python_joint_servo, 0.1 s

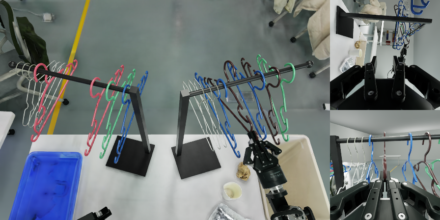R joints 2 -40 90 107 59 -2 -4, 461 -293 505, 93 33 16, 34 -94 -4, 6. L joints 30 51 -72 -109 -123 32 37, 238 190 337, 58 -81 -5, 9 0 100, 39. Camera 159 -25 1223, 48 2 -88, 2 -100 -1
right.servo_j([0.033, -0.700, 1.576, 1.876, 1.023, -0.035, -0.076])
right.gripper.move(0.006)
left.servo_j([0.518, 0.881, -1.255, -1.901, -2.140, 0.560, 0.640])
left.gripper.move(0.039)

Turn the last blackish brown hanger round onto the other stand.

right.servo_j([0.027, -0.735, 1.585, 1.882, 1.054, -0.087, -0.072])
right.gripper.move(0.000)
left.gripper.move(0.040)
